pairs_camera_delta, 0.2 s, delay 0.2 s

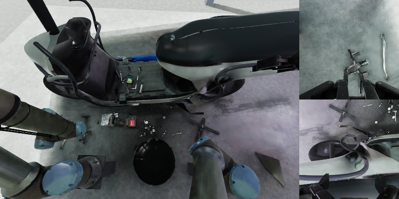R 427 -112 430, 2 -3 100, -100 -2 2, 88. L -566 236 858, -10 51 86, -97 -25 3, 21. Camera 1131, -1 -45 -89

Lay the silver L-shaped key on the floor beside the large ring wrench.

L: position x=+89 y=-48 z=-57 rotation rx=+0.7 ry=-2.5 rz=+0.6 grip=+1
